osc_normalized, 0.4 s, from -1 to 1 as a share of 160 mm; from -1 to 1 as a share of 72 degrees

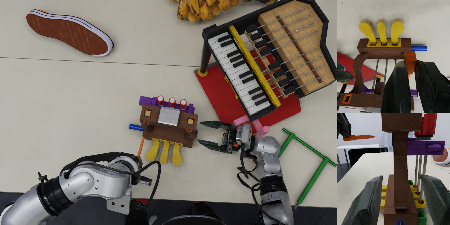R 305 -52 96, 21 96 17, 98 -21 -1, 42. L 221 113 145, 34 -15 -93, 26 96 -6, 9. Camera 87 38 933, 31 0 -95, -2 -100 0

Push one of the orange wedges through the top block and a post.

[-0.002, -0.002, -0.001, 0.000, 0.000, 0.000, -0.03, 0.057, -0.044, 0.090, 0.036, -0.008, 0.011, 1.00]
